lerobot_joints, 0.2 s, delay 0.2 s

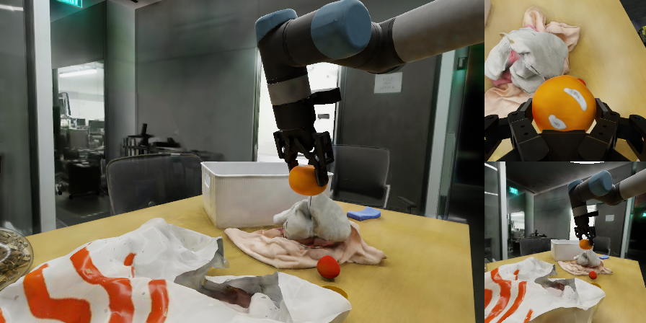R joints -192 -97 105 -96 -110 95, 430 -38 203, -10 -32 -94, -96 28 0, 69. Camera 107 493 301, 68 -72 -12, -72 -69 4
{"j1.pos": -191.9, "j2.pos": -97.1, "j3.pos": 105.1, "j4.pos": -96.2, "j5.pos": -109.5, "j6.pos": 94.9, "grip.pos": 82}

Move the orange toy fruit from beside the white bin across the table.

{"j1.pos": -200.3, "j2.pos": -115.2, "j3.pos": 130.0, "j4.pos": -104.5, "j5.pos": -109.8, "j6.pos": 90.9, "grip.pos": 35}
